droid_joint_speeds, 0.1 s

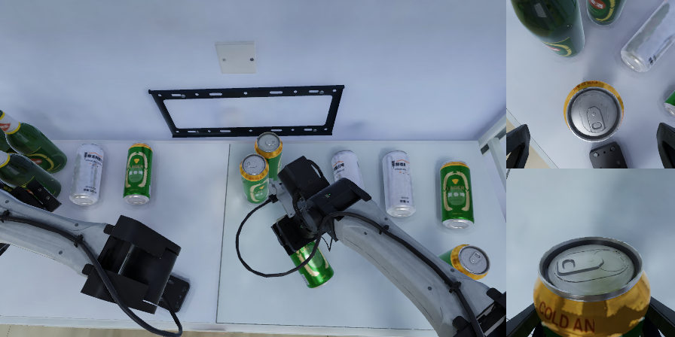R joints 54 107 84 -55 -8 1, 210 25 96, 0 24 -97, 82 -56 -14, 66. L joints 94 57 63 -74 10 22, 12 514 205, 13 38 -92, 94 -33 0, 98. Camera -1 3 787, 42 21 -88, 37 -93 -5

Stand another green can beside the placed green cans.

[-0.21, -0.28, -0.37, 0.68, -0.34, -0.22, 0.74, 0.00, 0.00, 0.00, 0.00, 0.00, 0.00, 0.00]
